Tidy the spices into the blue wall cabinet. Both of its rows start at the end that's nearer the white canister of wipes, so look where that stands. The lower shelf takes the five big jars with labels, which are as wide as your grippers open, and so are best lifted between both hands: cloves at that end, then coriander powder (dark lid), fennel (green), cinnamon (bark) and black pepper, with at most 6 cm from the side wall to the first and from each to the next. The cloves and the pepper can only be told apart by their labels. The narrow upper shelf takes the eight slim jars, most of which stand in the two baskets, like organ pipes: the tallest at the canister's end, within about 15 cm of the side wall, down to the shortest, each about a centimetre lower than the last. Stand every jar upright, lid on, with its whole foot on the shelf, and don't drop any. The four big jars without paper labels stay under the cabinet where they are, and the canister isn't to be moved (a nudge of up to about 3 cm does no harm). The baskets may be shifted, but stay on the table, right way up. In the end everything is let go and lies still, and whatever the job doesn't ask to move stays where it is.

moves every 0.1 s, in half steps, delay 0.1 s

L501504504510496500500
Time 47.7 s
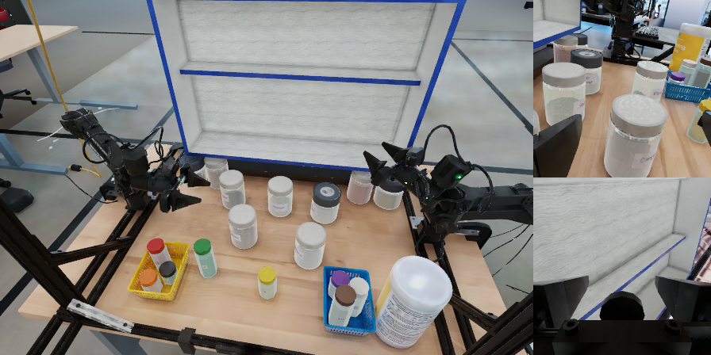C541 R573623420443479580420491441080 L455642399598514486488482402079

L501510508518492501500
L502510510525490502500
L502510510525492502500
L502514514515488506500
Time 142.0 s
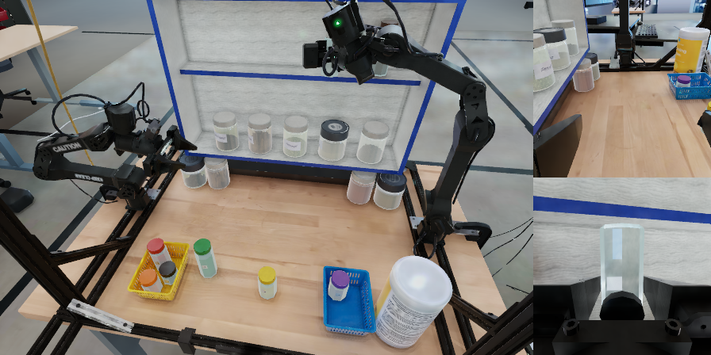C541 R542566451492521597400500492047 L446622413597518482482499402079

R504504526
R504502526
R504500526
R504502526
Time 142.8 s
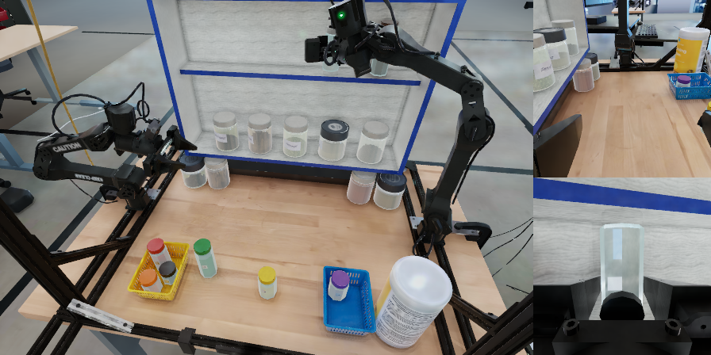C541 R544566462492521597400500492047 L446622413597518482482499402079

R503512518
R500516514
R499514506
R499510504
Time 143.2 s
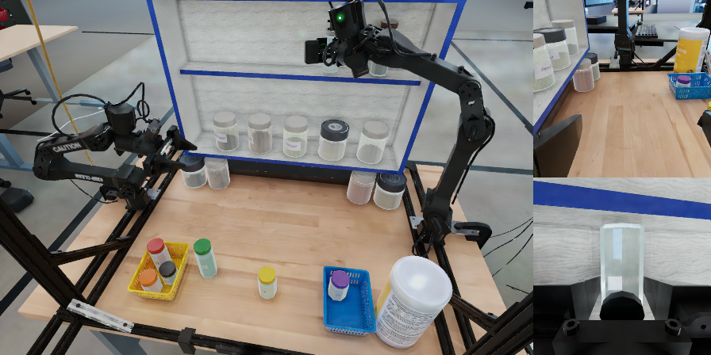C541 R544569465493522597400500492047 L446622413597518482482499402079

R500510502
R502508502
R500506502502500500514
R500504500500500500512
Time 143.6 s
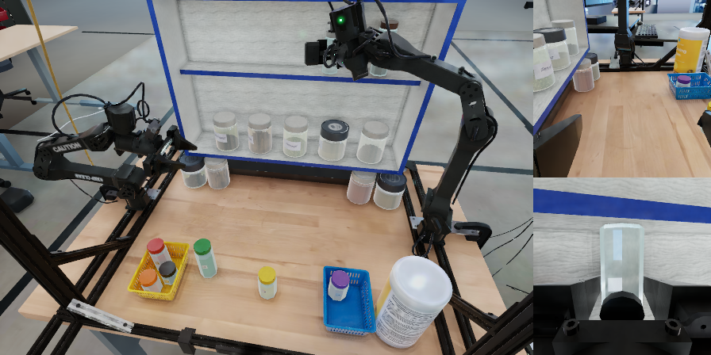C541 R544570465492521597400499492048 L446622413597518482482499402079

R498506502500500498510
hold
hold
hold
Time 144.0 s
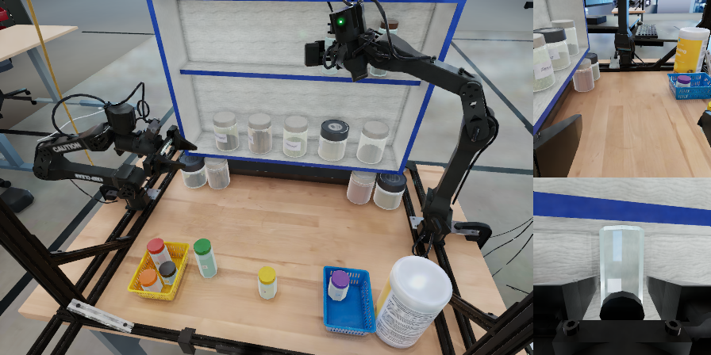C541 R544570465492521598400500492058 L446622413597518482482499402079

R500502490
R501500480
R502498473
R504496475
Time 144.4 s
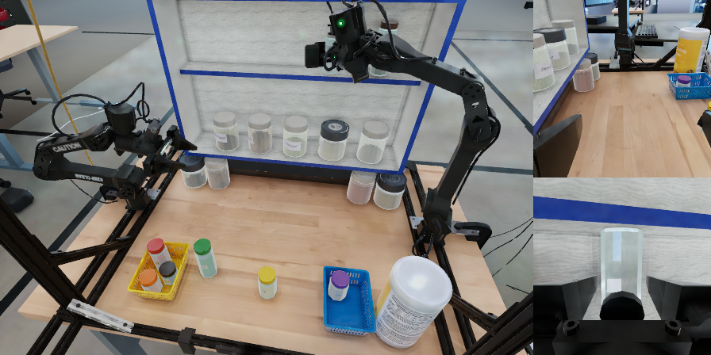C541 R544570463492521598400500492058 L446622413597518482482499402079

R504492475
R504490475
R504484473
R504482473498498500500
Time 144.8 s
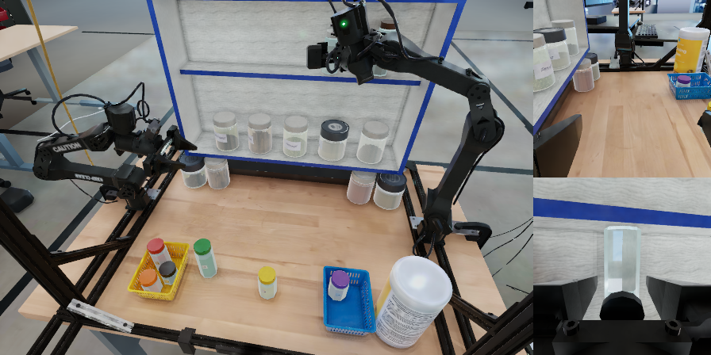C541 R545569458492521598400501492058 L446622413597518482482499402079

R504472461500484502500
R502466451500472500500
R501462441500464500500
R503460439500464500500
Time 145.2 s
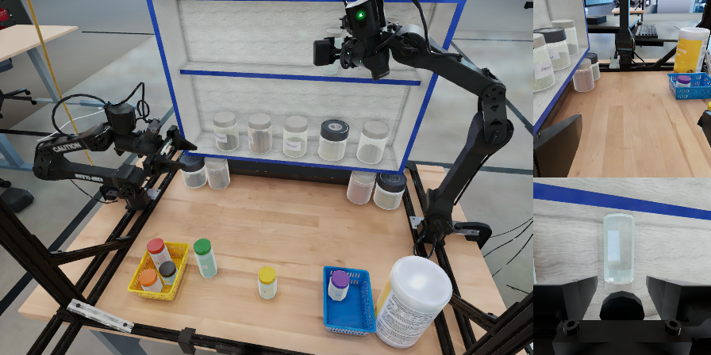C541 R545563449480521596402500480058 L446622413597518482482499402079

R502476463502478500500
R502490488502492500500
hold
hold
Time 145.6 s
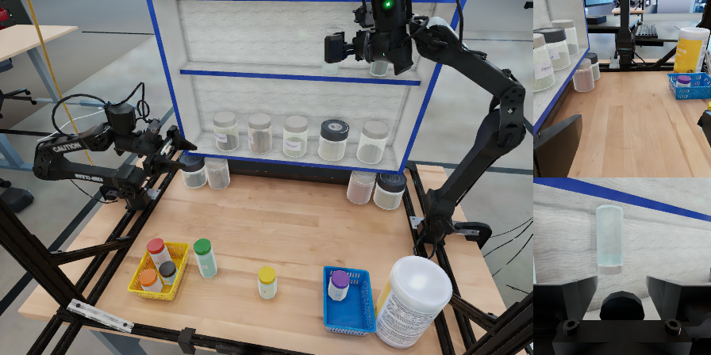C541 R546559443468521592406500467058 L446622413597518482482499402079

hold
R494502501
R476506500498494502500
R453514499498488502500
R429522497498484502500
R405530491498478502500
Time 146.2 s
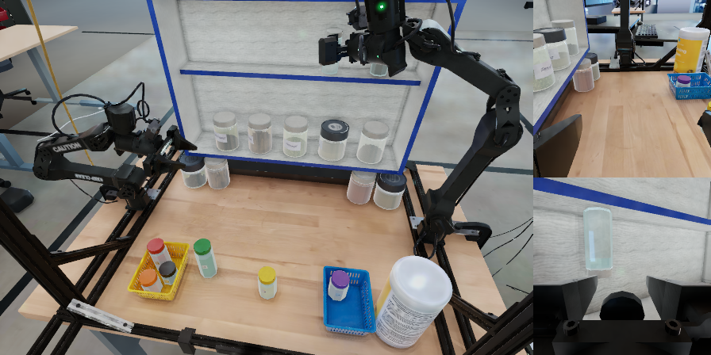C541 R540560443463521590407499462058 L446622413597518482482499402079

R388538485498474502500
R374546481499470504500
R362554473499466504500
R357562464501460504500
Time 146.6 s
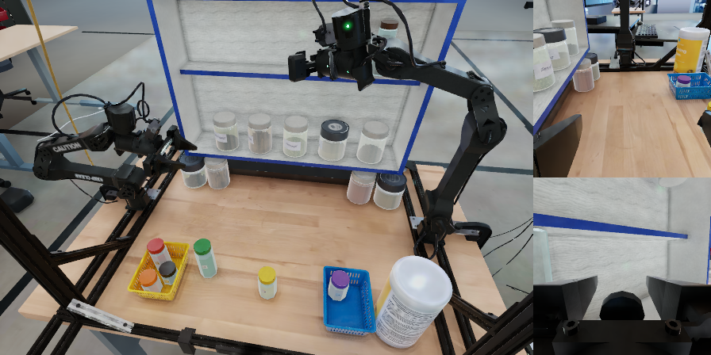C541 R517569439447522582416496446058 L446622413597518482482499402079

R353568452501458506500
R353578442501456506500
R360582431501454506500
R369588423503454506500
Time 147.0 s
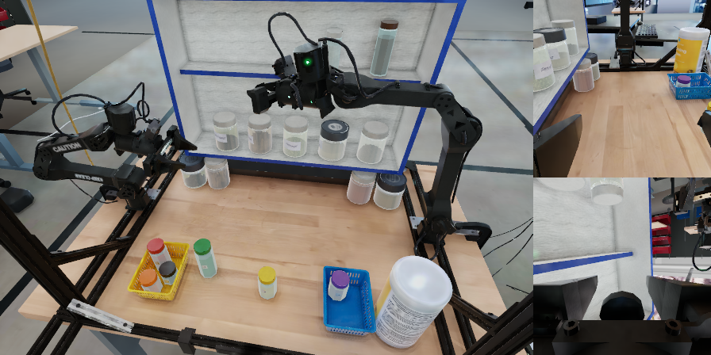C541 R489585429425520563435493425058 L446622413597518482482499402079

R377594412503452508500
R390598406503452508500
R405600398505450507500
R420598393506452509500
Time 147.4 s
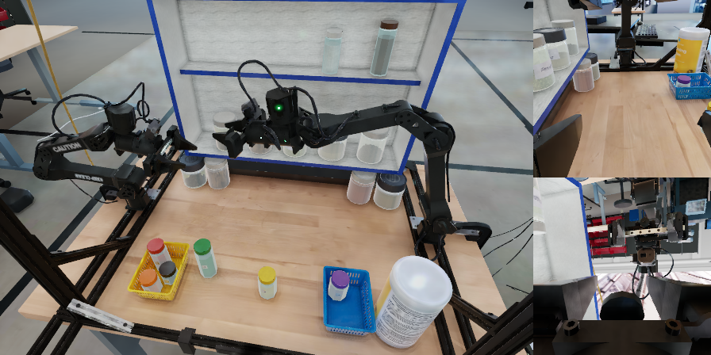C541 R466605412408515535463491407058 L446622413597518482482499402079

R439600392506454509500
R455596396507456509500
R472592397507456509500
R484586401507458509500
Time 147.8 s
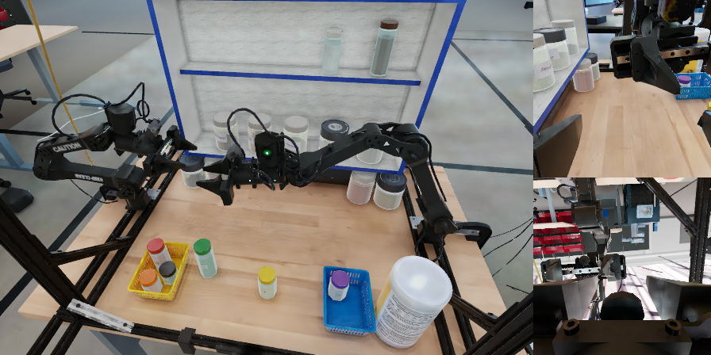C541 R455625390401509505495493400058 L446622413597518482482499402079

R496580410506462509500
R505572418505466507500
R511562429505472507500
R513552439505476507500
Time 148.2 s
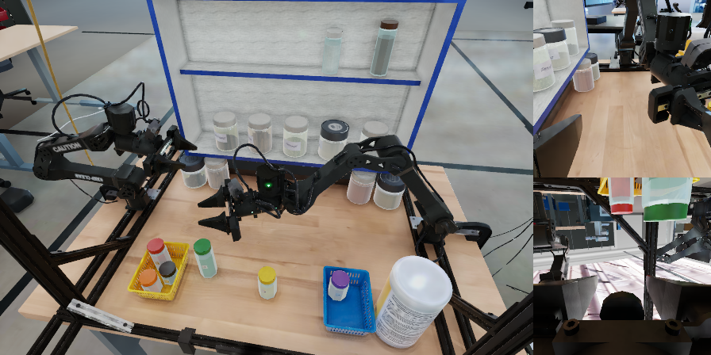C541 R455640373402504480520496402058 L446622413597518482482499402079

R513540453505480505500
R511530466503486504500
R507516481502492502500
R505506491
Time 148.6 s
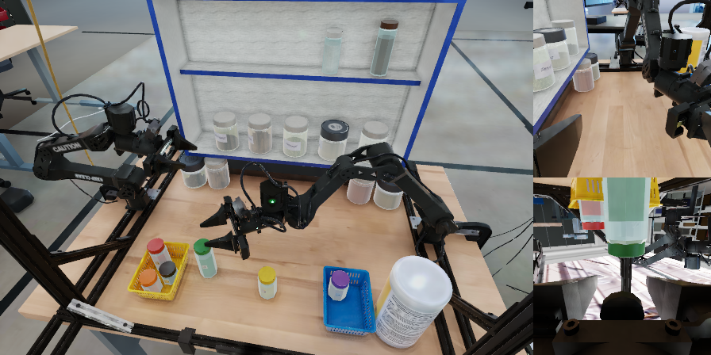C541 R458648365405501468532499405058 L446622413597518482482499402079

R501500496
hold
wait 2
R498510498
R496522499
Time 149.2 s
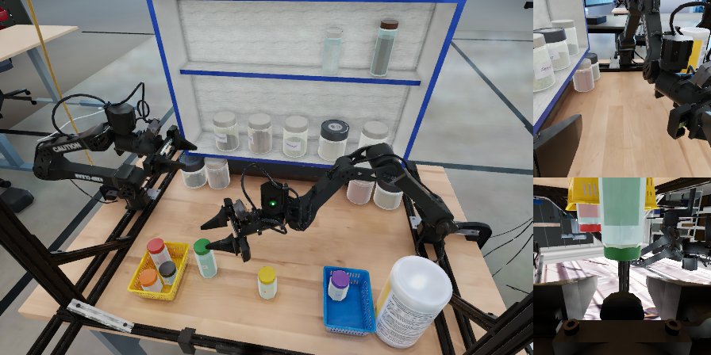C541 R458648364406501467533499406058 L446622413597518482482499402079

R495526497
R496528499
R496528499
R496528499
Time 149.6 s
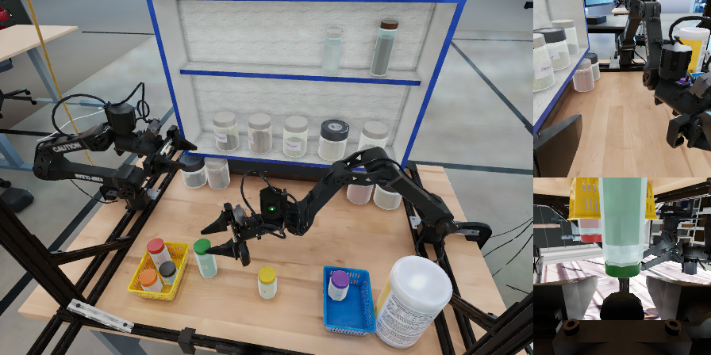C541 R457654364406501467533499406058 L446622413597518482482499402079

R494526499
R494526499498500502500
R491526495
R489524496
